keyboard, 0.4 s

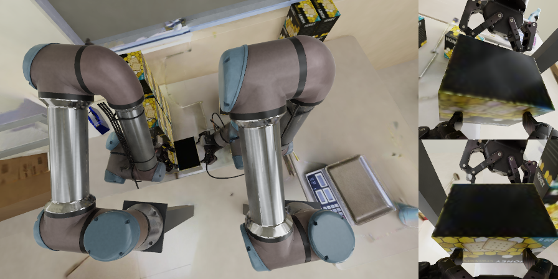R -89 944 220, -60 78 -17, -25 2 97, 88. L -192 946 191, 69 72 -10, 23 -34 -91, 88. Camera 1175, -4 96 29, 100 4 0

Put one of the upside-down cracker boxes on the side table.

R> d22 r1 w5 L> d23 r1 w5 j1
